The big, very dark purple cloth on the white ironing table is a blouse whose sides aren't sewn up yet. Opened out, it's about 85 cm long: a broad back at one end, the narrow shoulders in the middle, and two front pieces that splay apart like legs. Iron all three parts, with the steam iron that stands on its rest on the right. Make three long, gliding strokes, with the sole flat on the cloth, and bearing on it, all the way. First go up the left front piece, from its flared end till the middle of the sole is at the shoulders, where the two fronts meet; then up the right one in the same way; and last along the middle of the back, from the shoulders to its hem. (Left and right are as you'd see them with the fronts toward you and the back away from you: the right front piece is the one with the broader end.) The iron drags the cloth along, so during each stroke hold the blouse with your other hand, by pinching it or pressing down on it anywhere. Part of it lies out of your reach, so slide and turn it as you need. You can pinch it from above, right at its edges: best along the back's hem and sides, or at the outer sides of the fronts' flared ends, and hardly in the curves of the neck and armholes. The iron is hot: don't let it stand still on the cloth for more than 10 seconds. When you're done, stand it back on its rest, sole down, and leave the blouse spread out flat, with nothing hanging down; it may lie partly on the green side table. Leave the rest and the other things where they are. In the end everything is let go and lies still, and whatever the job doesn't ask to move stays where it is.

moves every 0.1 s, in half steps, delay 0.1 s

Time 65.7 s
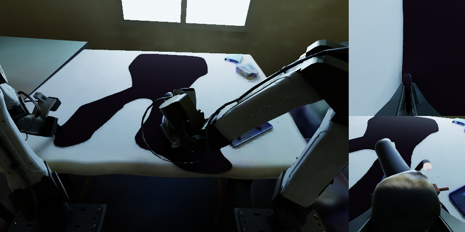C541 R505607380494539592599493509048 L394633379515577562598494483009

R475618553471484475490
R476620552469484476490
R478622554470484478490
R476624555470484481490
R473624555470482481490
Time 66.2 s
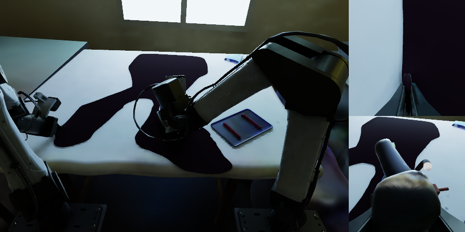C541 R500607397499538593600493504048 L395633379515577562598494483009

R469626556470482484490
R462626554470482484490
R458628552469482485490
R455630552469482485490
R454632553469482485490
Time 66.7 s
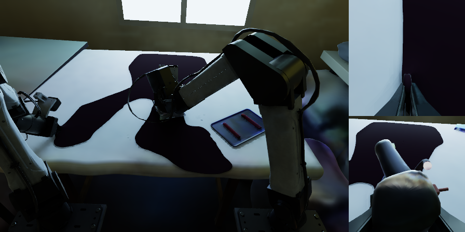C541 R494607414503537593600494499048 L395633379515577562598494483009

R454634553469482485490
R454636553469482485490
R455640552469484485490
R456642553469484485490
R463644537464482483490
